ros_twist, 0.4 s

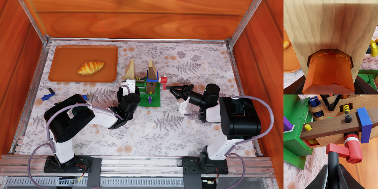R 333 -164 128, 48 87 -13, 26 0 97, 14. L 360 42 117, 96 -4 -26, -4 -100 1, 42. Camera -146 5 957, 48 -2 -88, 0 -100 3

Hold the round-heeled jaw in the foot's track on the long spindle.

right_twist: {linear: {x: -0.002, y: -0.001, z: 0.038}, angular: {x: 0.00, y: -0.05, z: -0.01}}
right_gripper: {position: 0.000}
left_twist: {linear: {x: 0.000, y: -0.001, z: 0.000}, angular: {x: 0.01, y: 0.00, z: 0.00}}
left_gripper: {position: 0.000}
